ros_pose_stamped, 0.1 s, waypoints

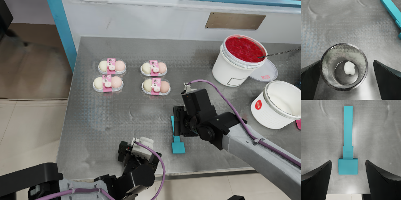R 294 -216 101, 57 0 -82, 0 -100 0, 56. L 241 -61 37, 89 -33 -32, -36 -93 -2, 86. Camera 15 -6 698, 56 -14 -82, -8 -99 11
right_pose: {position: {x: 0.2937, y: -0.2157, z: 0.1006}, orientation: {x: -0.954, y: -0.002, z: -0.299, w: 0.002}}
right_gripper: {position: 0.0562}
left_pose: {position: {x: 0.2415, y: -0.0614, z: 0.0372}, orientation: {x: 0.796, y: -0.155, z: 0.577, w: 0.097}}
left_gripper: {position: 0.0860}

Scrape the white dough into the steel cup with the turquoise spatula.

right_pose: {position: {x: 0.2928, y: -0.2160, z: 0.1006}, orientation: {x: -0.954, y: -0.001, z: -0.301, w: -0.002}}
left_pose: {position: {x: 0.2454, y: -0.0608, z: 0.0466}, orientation: {x: 0.792, y: -0.142, z: 0.585, w: 0.097}}
left_gripper: {position: 0.0870}
